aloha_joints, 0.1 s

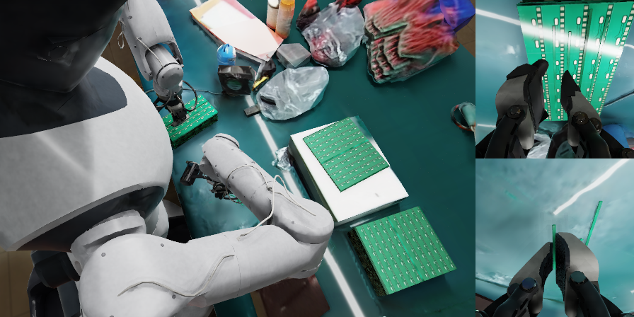R joints -13 -80 -28 -95 -44 -30 61, 241 3 33, 0 0 -100, 75 67 -1, 2. L joints -29 -43 72 -129 113 -37 -6, 214 271 117, 1 1 -100, -17 99 1, 10. Camera 105 -336 968, 22 40 -89, 88 -48 0
[-0.509, -0.750, 1.249, -2.257, 1.971, -0.652, -0.111, 0.09, -0.234, -1.392, -0.496, -1.651, -0.762, -0.521, 1.056, 0.01]

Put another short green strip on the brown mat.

[-0.509, -0.749, 1.249, -2.258, 1.971, -0.652, -0.110, 0.09, -0.229, -1.391, -0.492, -1.653, -0.762, -0.520, 1.058, 0.00]
